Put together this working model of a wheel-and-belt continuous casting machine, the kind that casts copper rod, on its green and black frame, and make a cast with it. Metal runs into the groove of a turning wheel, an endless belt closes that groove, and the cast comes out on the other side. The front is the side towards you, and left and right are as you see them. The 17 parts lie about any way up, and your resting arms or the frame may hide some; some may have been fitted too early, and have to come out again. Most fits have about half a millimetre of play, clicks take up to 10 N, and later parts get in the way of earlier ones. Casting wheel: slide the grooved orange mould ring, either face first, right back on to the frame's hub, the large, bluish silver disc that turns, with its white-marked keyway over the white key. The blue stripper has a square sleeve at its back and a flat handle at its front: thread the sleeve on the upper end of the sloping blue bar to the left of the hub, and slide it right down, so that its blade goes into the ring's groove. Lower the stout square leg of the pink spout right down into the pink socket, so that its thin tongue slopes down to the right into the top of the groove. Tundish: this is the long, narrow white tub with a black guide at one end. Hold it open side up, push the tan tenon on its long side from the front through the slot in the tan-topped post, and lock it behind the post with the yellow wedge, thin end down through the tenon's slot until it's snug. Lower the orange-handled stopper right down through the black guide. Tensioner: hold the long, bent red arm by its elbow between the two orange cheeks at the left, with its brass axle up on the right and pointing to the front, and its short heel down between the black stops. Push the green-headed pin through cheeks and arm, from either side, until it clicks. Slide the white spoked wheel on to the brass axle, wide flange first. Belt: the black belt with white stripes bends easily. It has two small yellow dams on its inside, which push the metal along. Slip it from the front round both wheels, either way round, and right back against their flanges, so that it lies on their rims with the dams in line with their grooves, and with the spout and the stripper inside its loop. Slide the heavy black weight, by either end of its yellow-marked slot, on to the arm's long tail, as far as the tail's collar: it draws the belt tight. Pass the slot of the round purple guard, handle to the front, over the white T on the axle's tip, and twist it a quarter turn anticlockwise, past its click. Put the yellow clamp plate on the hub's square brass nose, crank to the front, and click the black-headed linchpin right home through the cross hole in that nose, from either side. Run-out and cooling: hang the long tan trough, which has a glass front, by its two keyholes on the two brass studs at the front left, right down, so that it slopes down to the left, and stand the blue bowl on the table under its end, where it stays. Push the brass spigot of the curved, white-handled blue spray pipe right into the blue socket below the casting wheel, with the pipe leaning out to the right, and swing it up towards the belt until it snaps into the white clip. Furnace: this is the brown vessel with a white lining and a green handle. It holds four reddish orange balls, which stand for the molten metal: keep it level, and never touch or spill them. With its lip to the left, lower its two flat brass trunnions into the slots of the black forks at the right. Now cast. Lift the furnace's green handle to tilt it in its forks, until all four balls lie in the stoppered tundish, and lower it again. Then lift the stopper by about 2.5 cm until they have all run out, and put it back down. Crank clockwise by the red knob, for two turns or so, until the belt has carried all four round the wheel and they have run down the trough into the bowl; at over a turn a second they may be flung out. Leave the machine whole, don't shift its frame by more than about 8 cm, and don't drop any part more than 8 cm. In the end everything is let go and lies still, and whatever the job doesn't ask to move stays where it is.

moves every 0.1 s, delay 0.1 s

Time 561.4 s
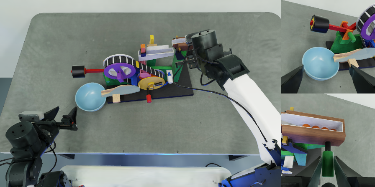C565 R546650360508569572597478510017 L434664316526544586595470487069

R500507496497503499490
R500508495497503499490
R501508495497502498490
R503509497497498498490
R505510499496495498490
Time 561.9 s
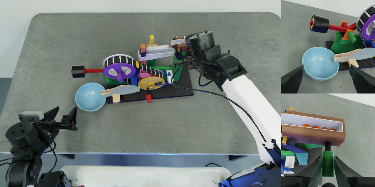C565 R545651359508569572597479509017 L434664316526544586595470487069

R505510498496495497490
R504510497496497497490
R503510495496500496490
R502510494496503496490
R503511495497503497490
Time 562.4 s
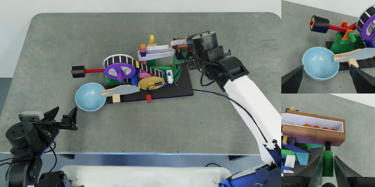C565 R546652360506570571597479511017 L434664316526544586595470487069

R503510496497501498490
R503508498498501499490
R502507498499501499490
R502506498
R503505498
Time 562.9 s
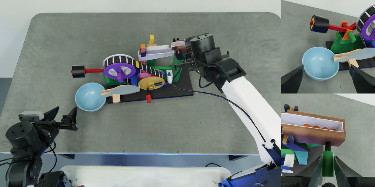C565 R546653359507569572597479511017 L434664316526544586595470487069

R503504498
R502504498
R502504498
R502505498
R503505498
R502504498
R502504498
R503505498
R503505498
R502505498
R502504498
R502504498
R502505498
R503505498
R503504498
R502504498
R502504498
R502505498
R502505498
R503505498
R502504498
R502504498
R503505498
R503503498498501496490
R503502498499501493490
R503499498499501488490
R504497498500501485490
R504496498500501484490
